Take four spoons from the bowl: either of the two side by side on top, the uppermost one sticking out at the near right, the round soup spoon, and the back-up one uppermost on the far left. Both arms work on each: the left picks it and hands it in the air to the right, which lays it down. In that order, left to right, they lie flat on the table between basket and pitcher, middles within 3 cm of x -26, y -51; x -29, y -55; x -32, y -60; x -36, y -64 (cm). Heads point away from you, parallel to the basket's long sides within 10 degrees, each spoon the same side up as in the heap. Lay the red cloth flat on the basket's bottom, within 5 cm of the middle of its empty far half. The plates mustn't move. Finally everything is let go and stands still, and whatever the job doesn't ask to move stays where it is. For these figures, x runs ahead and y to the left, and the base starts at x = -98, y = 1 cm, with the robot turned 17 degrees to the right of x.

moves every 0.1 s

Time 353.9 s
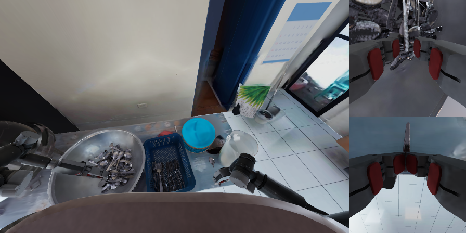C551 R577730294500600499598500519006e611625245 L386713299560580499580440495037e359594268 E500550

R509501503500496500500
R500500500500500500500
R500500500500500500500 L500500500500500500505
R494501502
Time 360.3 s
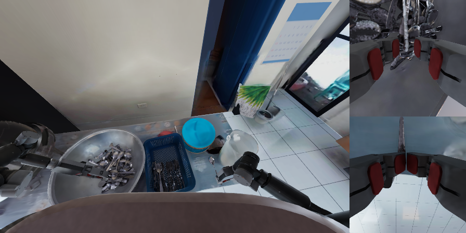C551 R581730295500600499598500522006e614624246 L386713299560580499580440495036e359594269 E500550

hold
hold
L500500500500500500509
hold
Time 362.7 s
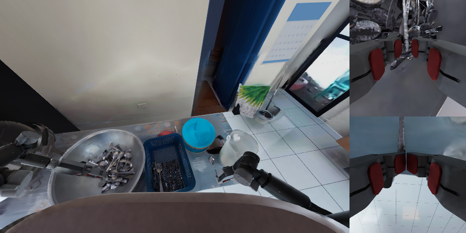C551 R581729295500600499598500522006e614624246 L387713299560580499580440495032e359594269 E500550

L500501500500500500507
hold
hold
L500500500500500500507
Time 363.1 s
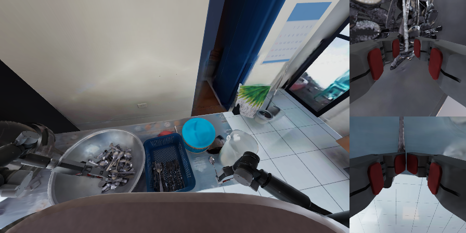C551 R581729295500600499598500522006e614624246 L387713299560580499580440495037e359594269 E500550

hold
hold
L500501500500500500506
hold
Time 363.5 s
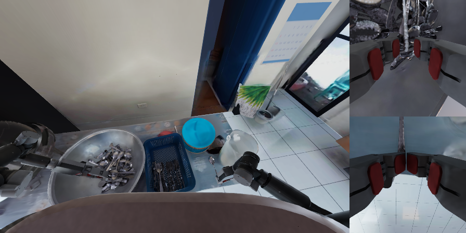C551 R581729295500600499598500522006e614624246 L387713299560580499580440495033e359594269 E500550

hold
L500500500500500500505
L500501500500500500505
hold
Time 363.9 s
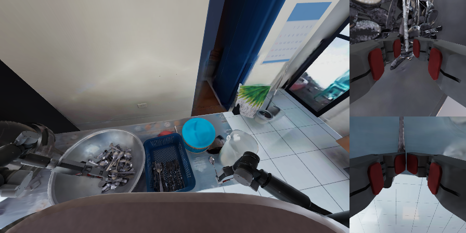C551 R581729295500600499598500522006e614624246 L386713299560580499580440495030e359594269 E500550

hold
L500500500500500500509
hold
hold
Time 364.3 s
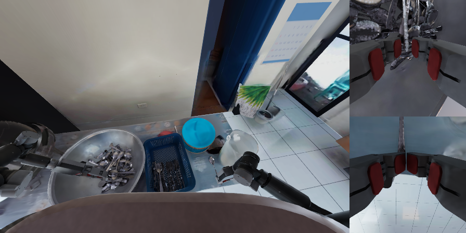C551 R581729295500600499598500522006e614624246 L386713299560580499580440495033e359594269 E500550

L500501500500500500508
hold
hold
L500500500500500500510
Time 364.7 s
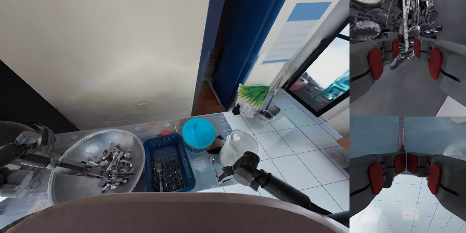C551 R581729295500600499598500522006e614624246 L386713299560580499580440495037e359594269 E500550

hold
hold
L500501500500500500508
hold
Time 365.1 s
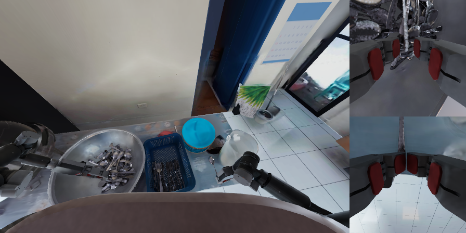C551 R581729295500600499598500522006e614624246 L386713299560580499580440495031e359594269 E500550

hold
L500500500500500500506
hold
hold
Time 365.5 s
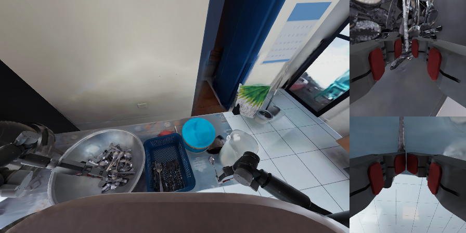C551 R581729295500600499598500522006e614624246 L386713299560580499580440495027e359594269 E500550

L500501500500500500507
L500501500500500500505
hold
L500500500500500500507
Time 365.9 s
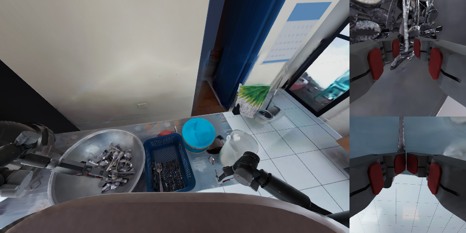C551 R581729295500600499598500522006e614624246 L386713299560580499580440495037e359594269 E500550

hold
hold
L500501500500500500507
hold
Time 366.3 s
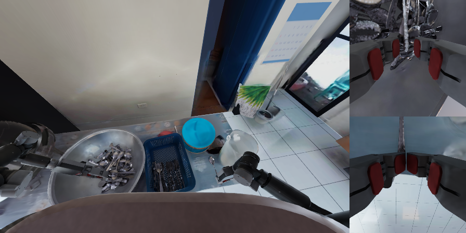C551 R581729295500600499598500522006e614624246 L386713299560580499580440495037e359594269 E500550

hold
L500501500500500500505
L500501500500500500506
hold
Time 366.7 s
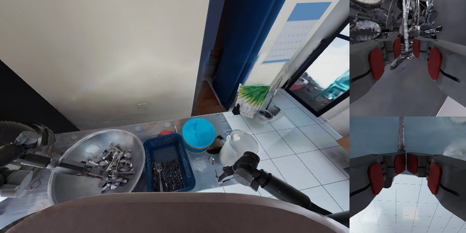C551 R581729295500600499598500522006e614624246 L386713299560580499580440495031e359594269 E500550

hold
L500501500500500500508
hold
hold
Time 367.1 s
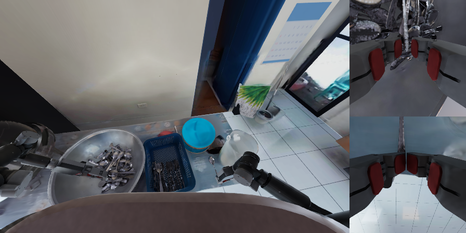C551 R581729295500600499598500522006e614624246 L387713299560580499580440495031e359594269 E500550

L500500500500500500510
hold
hold
L500501500500500500507
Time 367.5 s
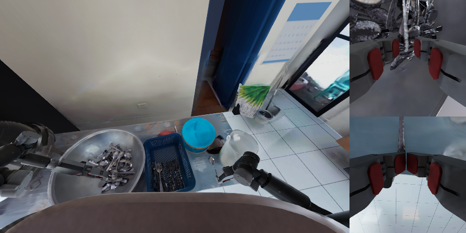C551 R581729295500600499598500522006e614624246 L387713299560580499580440495037e359594269 E500550

hold
hold
L500500500500500500507
hold
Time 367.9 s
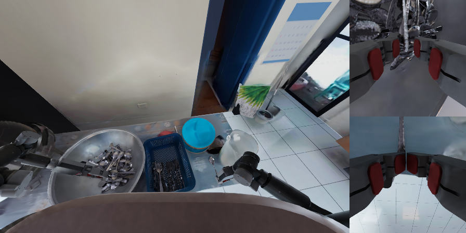C551 R581729295500600499598500522006e614624246 L387713299560580499580440495037e359594269 E500550

hold
L500501500500500500506
hold
hold
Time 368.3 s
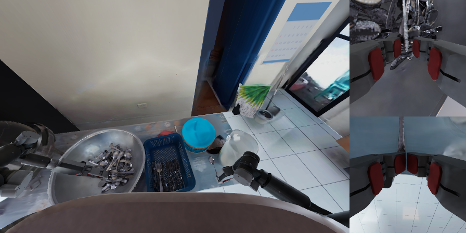C551 R581729295500600499598500522006e614624246 L387713299560580499580440495031e359594269 E500550

hold
L500500500500500500507
hold
hold
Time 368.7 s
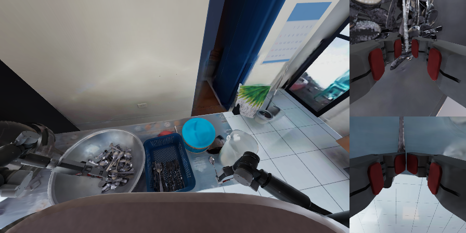C551 R581729295500600499598500522006e614624246 L387713299560580499580440495032e359594269 E500550

L500501500500500500510
hold
hold
L500500500500500500510
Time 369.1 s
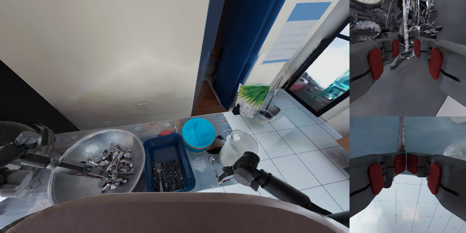C551 R581729295500600499598500522006e614624246 L387713299560580499580440495037e359594269 E500550

hold
hold
R499495500 L500502500
R499489500 L499503500
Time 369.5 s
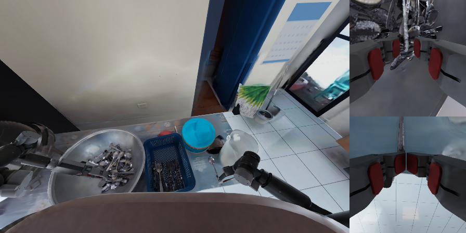C551 R581728295500600499598500522006e614624246 L386713299560580499580440495031e359594269 E500550

R499487501 L500502500
R499487501 L500502500500500499505
R499487501 L500503499
R496489502501500502524 L500502499500500499494
